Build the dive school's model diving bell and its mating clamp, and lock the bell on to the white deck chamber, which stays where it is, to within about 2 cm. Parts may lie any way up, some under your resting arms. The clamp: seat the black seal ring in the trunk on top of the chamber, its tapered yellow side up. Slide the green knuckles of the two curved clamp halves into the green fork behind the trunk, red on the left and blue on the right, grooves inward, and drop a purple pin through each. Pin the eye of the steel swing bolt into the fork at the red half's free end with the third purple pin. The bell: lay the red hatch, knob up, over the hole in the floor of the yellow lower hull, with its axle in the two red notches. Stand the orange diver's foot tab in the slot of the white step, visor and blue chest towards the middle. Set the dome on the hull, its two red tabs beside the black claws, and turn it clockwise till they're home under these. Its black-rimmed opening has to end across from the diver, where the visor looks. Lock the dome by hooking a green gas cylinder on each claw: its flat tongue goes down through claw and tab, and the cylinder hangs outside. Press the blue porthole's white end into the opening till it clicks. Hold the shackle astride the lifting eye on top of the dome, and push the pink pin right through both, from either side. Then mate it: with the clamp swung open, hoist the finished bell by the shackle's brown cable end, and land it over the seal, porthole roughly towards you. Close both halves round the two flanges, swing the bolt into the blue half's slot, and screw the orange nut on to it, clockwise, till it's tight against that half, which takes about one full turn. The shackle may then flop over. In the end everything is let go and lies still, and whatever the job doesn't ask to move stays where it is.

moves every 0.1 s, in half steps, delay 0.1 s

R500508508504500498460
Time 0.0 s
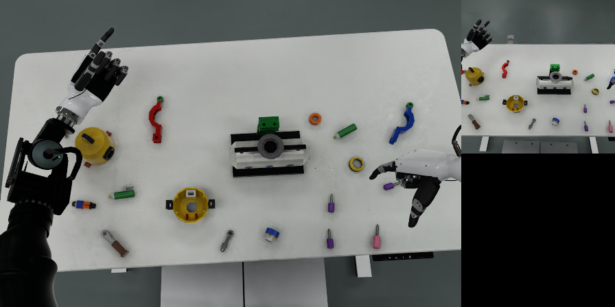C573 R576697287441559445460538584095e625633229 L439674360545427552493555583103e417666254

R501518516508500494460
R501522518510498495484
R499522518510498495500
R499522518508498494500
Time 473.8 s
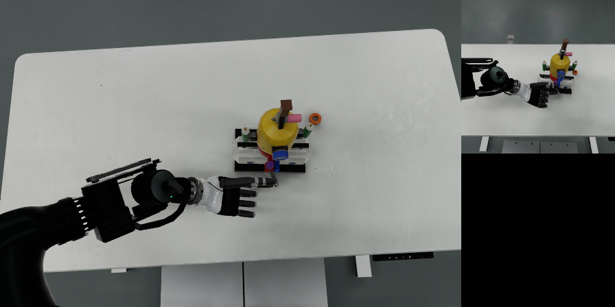C573 R604669297420559511517505598000e619601207 L520707298594495534501599512057e419653262

Re506510492 L516500501500476500500
R496492506 L516498499500478498500
L516498503500478498500
R502502498 L516498503498480498500
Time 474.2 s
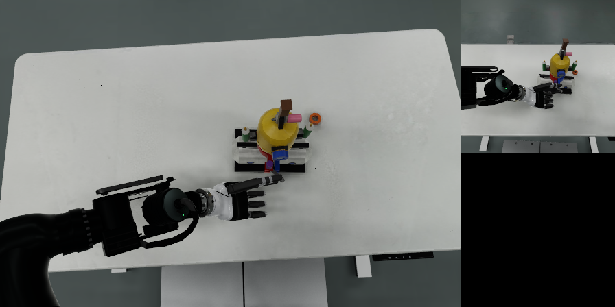C573 R603669297420559511517505598000e620602206 L523707299586495550499599513057e420657261

L514498503498484498500
L512498503498486500500
L510500503500486500500e516500507
L510498505500486498500e515496509
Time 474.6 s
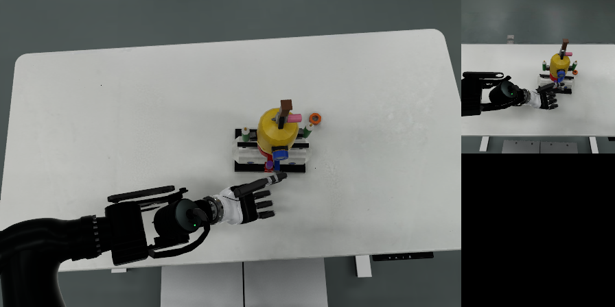C573 R604669297420559511517505598000e620602206 L525707300580495560498599511057e422661261

L510496505502490500500
L508494504500490500500
L508496504500490500500
L506498502500492498500e511492509
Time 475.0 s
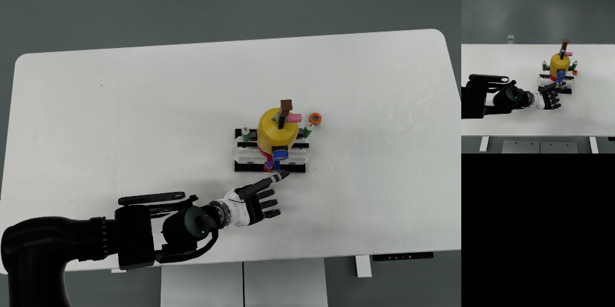C573 R604669297420559511517505598000e620602206 L526706301575495566496599512057e425661262

L506500502500492498500e511488511
L504496508502492500500
L506494506500492500500
L506496506500490500500
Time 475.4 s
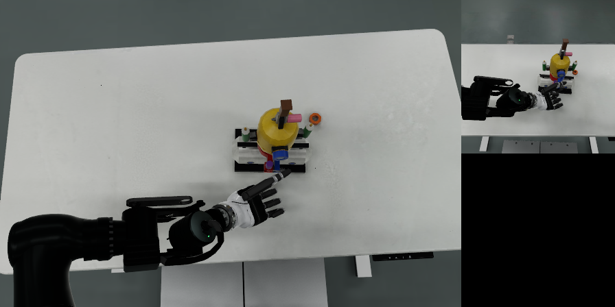C573 R604669297420559511517505598000e620602206 L527706302571495570496599512057e428661263

L506498504500490498500
L506500504498490498500
L506498506498490500500e516496507
L506498506500490500500e517494509
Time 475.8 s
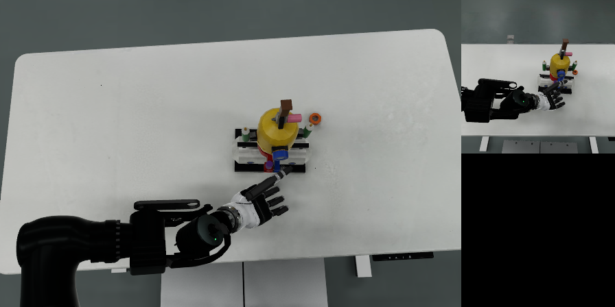C573 R604669297420559511517505598000e620602206 L528706303566495575496599511057e430663263

L504496504
L502498502
hold
hold
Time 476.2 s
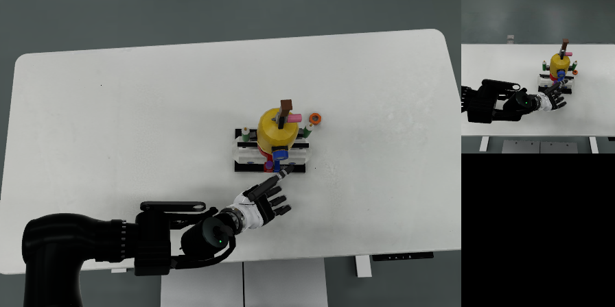C573 R604669297420559511517505598000e620603206 L528706304564494577495599511057e431662263

hold
R494508506500500498540 L496500498
R489516513500500496540 L494502494
R483520515500498498537 L490504491
R481524513498500498518 L491506489
R481524513498500498509 L491506489
